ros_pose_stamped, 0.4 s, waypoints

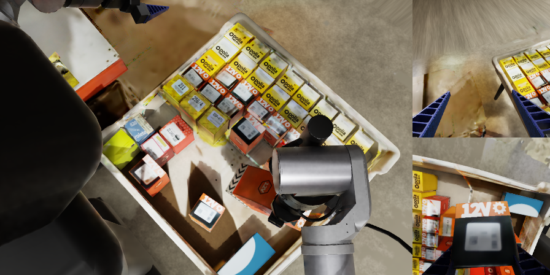R 343 -215 222, 3 -9 -100, -95 -31 0, 67. L 443 321 245, 80 -21 -56, -26 -97 -1, 103. Camera 147 -193 1104, 17 20 -96, 75 -66 0
right_pose: {position: {x: 0.3428, y: -0.2154, z: 0.2216}, orientation: {x: 0.810, y: -0.585, z: 0.037, w: 0.026}}
right_gripper: {position: 0.0672}
left_pose: {position: {x: 0.4434, y: 0.3207, z: 0.2451}, orientation: {x: 0.876, y: -0.119, z: 0.464, w: 0.057}}
left_gripper: {position: 0.1034}

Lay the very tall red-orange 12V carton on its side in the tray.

right_pose: {position: {x: 0.3219, y: -0.2137, z: 0.1408}, orientation: {x: 0.726, y: -0.687, z: -0.018, w: -0.017}}
right_gripper: {position: 0.0283}
